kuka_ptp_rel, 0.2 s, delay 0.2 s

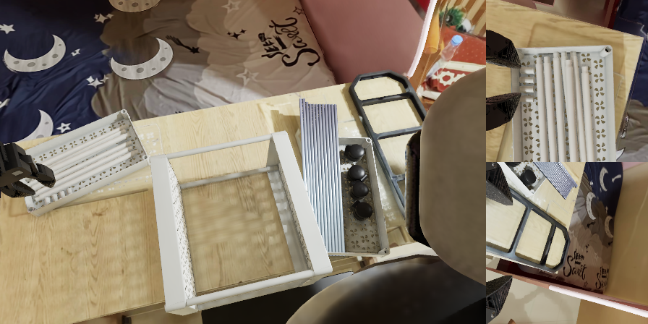R joints 4 -7 -47 -129 33 48 94, 367 -444 192, 73 32 -60, 37 -93 -4, 92. L joints -81 59 -91 -47 103 70 10, 455 550 77, 10 3 -99, 25 -97 0, 33. Camera 82 159 767, 44 -10 -89, -21 -98 0

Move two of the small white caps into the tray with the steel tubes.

L: PTP_REL {A1 0.70, A2 0.02, A3 -0.06, A4 0.26, A5 0.06, A6 -0.94, A7 -0.29}
L: GRIP(33.3)
